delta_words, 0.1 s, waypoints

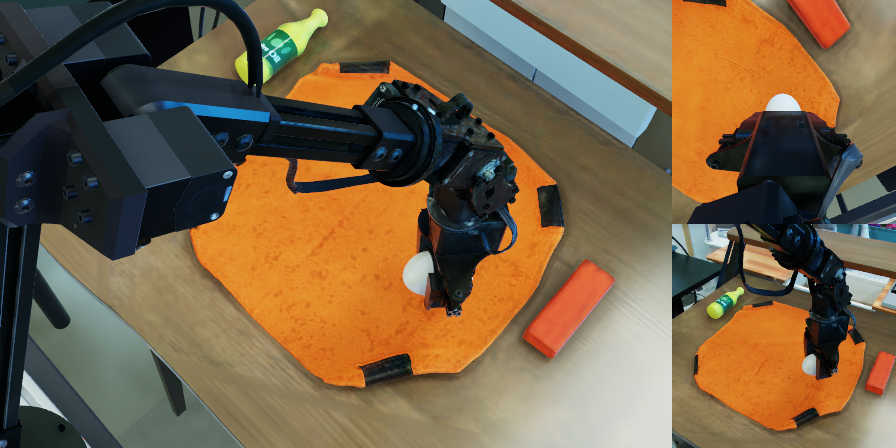R 79 583 297, -1 100 -1, 10 -1 -100, 39. Camera 629, 0 86 50, 100 0 0

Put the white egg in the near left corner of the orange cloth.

R up 3 away 1 ccw 1 tipright 1 close 39
